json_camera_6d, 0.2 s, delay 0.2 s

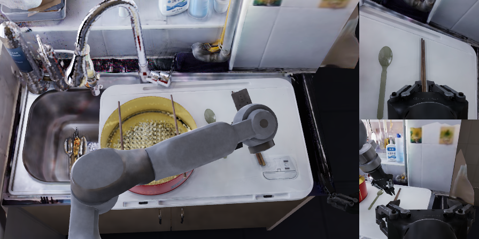R 395 118 991, -28 -70 66, 95 -28 12, 102. L 196 10 1181, 11 -2 99, 93 -35 -11, 12. Camera 1095, 0 -46 -89
{"right": {"position": [0.395, 0.118, 0.991], "rotation": [-0.100, -0.663, -0.742, 0.954, -0.275, 0.118], "gripper": 0.102}, "left": {"position": [0.196, 0.010, 1.181], "rotation": [-0.354, -0.935, 0.020, 0.929, -0.354, -0.109], "gripper": 0.012}}

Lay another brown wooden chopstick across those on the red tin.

{"right": {"position": [0.395, 0.118, 0.991], "rotation": [-0.100, -0.663, -0.742, 0.954, -0.275, 0.118], "gripper": 0.102}, "left": {"position": [0.197, 0.017, 1.197], "rotation": [-0.360, -0.933, 0.021, 0.927, -0.360, -0.108], "gripper": 0.011}}
